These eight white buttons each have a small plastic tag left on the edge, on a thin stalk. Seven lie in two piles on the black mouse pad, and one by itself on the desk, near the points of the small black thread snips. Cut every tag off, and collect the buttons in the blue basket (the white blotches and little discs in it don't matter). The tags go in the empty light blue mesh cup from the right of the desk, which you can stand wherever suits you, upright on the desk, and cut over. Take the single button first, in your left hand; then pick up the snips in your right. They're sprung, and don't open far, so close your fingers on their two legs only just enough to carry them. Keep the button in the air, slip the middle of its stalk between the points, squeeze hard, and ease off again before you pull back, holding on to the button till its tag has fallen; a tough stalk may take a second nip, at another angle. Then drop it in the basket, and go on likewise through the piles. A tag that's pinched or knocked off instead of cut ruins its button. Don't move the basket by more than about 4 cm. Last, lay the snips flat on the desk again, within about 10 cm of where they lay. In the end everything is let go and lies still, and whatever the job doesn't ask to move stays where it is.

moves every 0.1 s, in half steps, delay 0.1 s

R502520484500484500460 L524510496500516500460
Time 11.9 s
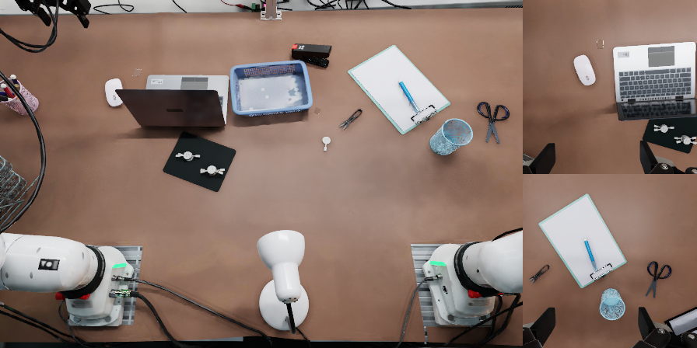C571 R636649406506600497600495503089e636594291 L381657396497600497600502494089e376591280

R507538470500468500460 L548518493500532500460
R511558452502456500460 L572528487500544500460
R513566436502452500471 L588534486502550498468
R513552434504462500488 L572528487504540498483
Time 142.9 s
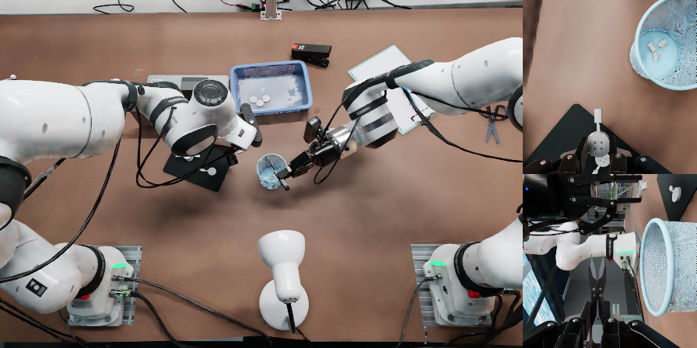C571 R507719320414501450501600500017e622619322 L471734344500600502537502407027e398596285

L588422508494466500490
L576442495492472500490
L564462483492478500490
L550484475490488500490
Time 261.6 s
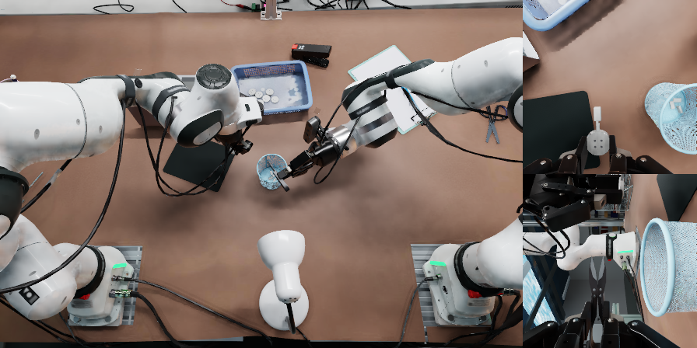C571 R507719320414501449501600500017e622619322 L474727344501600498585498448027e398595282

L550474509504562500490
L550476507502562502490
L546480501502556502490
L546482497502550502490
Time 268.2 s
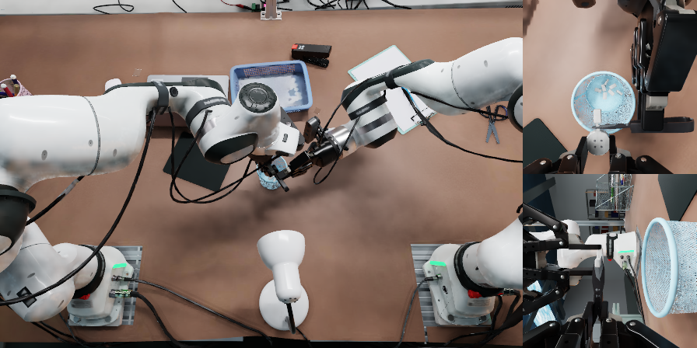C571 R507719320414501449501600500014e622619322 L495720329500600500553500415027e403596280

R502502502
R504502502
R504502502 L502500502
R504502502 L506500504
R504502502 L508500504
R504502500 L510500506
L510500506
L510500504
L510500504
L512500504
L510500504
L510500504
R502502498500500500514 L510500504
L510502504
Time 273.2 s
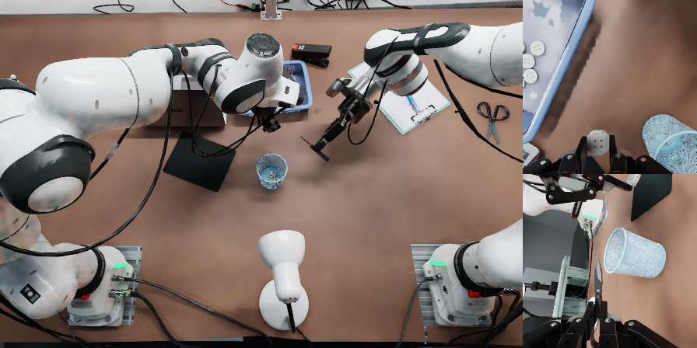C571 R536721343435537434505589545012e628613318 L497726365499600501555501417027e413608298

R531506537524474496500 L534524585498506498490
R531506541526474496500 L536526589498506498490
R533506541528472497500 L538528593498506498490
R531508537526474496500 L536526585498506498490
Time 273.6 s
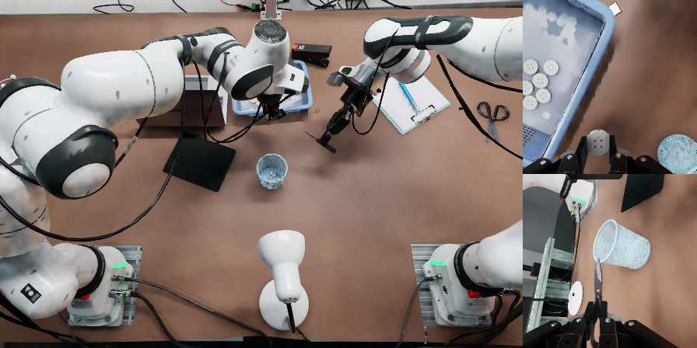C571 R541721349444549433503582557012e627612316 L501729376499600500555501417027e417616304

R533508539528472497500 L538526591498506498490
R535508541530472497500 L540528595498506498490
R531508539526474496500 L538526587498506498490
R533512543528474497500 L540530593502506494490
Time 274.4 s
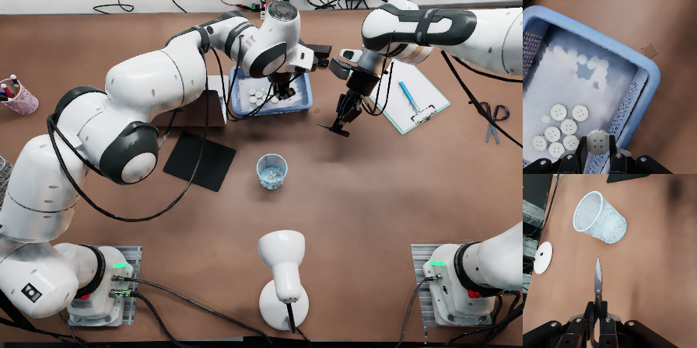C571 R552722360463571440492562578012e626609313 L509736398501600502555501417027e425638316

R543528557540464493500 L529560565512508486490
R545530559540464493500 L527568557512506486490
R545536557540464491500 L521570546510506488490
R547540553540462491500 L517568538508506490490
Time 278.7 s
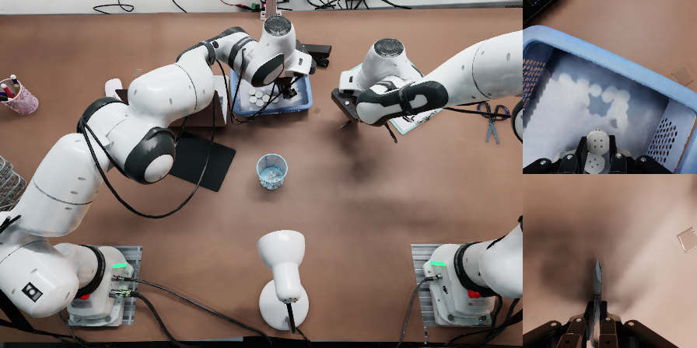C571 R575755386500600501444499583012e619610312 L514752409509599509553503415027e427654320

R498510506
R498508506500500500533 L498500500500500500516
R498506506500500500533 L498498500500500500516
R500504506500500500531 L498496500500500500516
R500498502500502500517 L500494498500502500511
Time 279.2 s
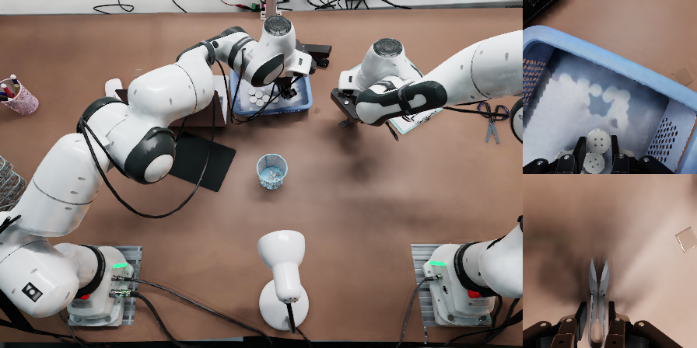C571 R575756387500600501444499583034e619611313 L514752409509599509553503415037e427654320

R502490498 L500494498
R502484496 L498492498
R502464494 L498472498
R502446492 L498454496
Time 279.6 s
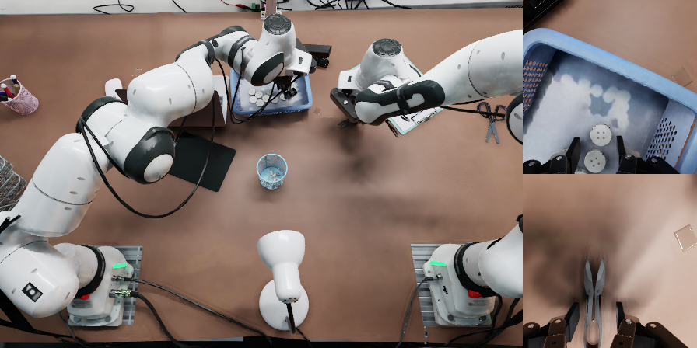C571 R574757388500600501444499583044e619611314 L514751409509599509553503415042e427653320

R504410490 L496418494
R506378484 L492392490498500502500
R506352478 L480380476492500506500
R506338474 L469378461488500510500
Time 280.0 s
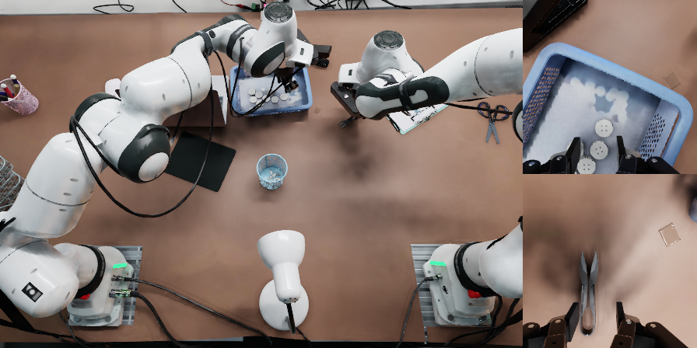C571 R574749390500600502444498583044e620609311 L513739409509599509553503415042e426648319

R507352468494502502500 L465396455488502512500
R507370466494500504500 L465416455488502510500
R507414466494500506500 L477454468492502506500
R507452468494498506500 L488486478494502502500
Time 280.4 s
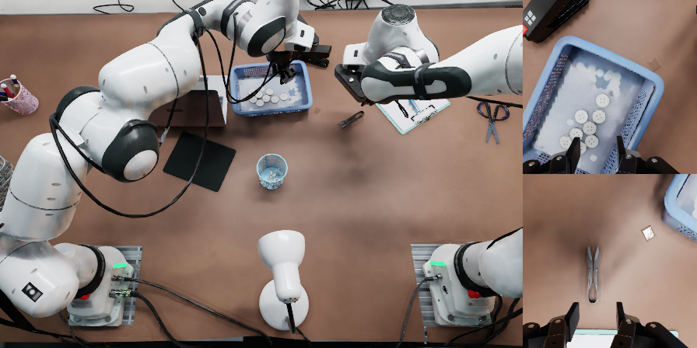C571 R574730391502600504445498583044e622601301 L508721404503600504553502415042e424639317

R507478468492498506500 L496506488
R507490468492498506500 L500514492
R505490468492498506500 L502512496
R505490468492498506500 L504508498
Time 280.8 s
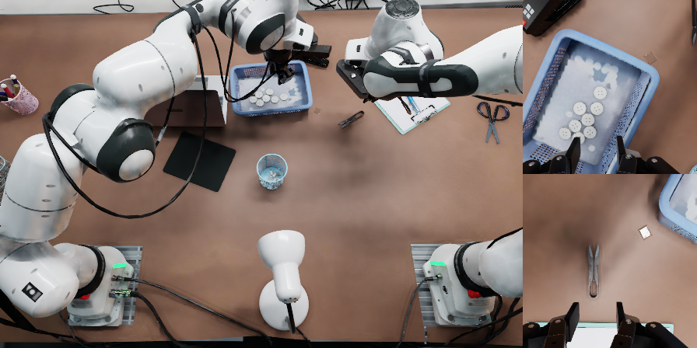C571 R574727391502600504445498583044e623600299 L507720402501600502553501415042e424636316

R505488470494498504500 L504504500
R506486476 L504504500
R506486484 L504502502
R504490490 L504502504
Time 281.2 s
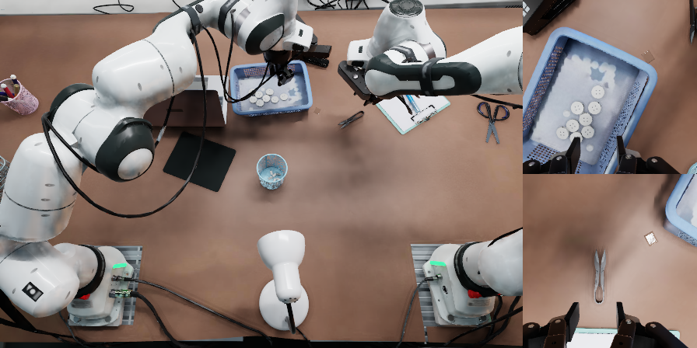C571 R574726388500600501444499583044e624599298 L507721402502600501553500415042e423636316

R502494496 L504500504
L502500504
R498504502 L502502504
R498504504
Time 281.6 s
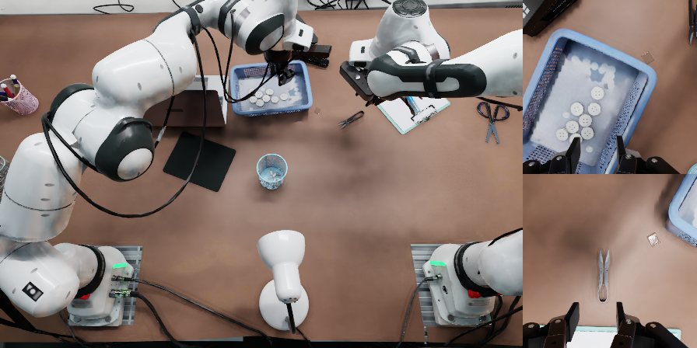C571 R575725386500600501444499583044e625598296 L507720402503600501553499415042e423636316

R498504504
R498504504
R498504504
R498504504
R498504504
R498504504
R498504504
R498504504
R498504504
R498502506
R496500506
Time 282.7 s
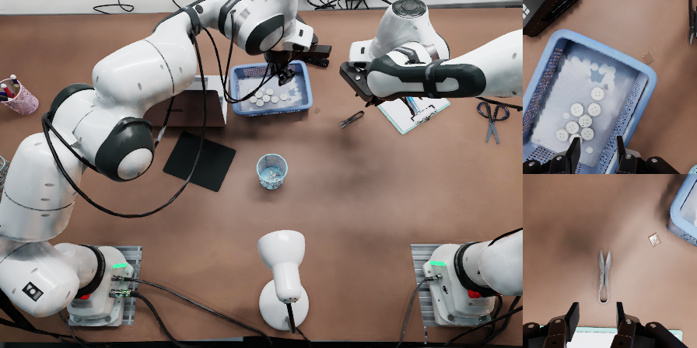C571 R575725386500600500444500583044e625598296 L508721402503600501553500415042e423636316

R496498506
R496498506
R496498506
R498500506
hold
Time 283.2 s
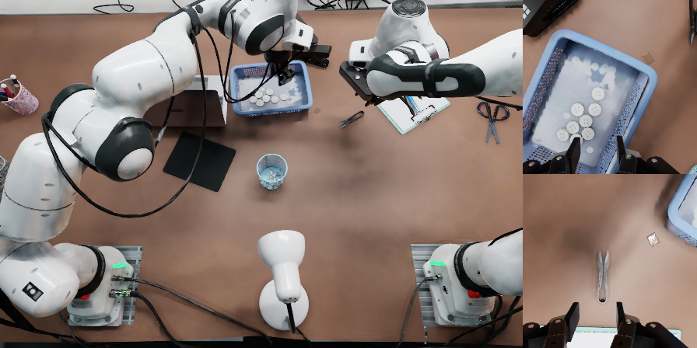C571 R575725387500600501444499583044e625598297 L507721402503600501553500415042e423636316

done
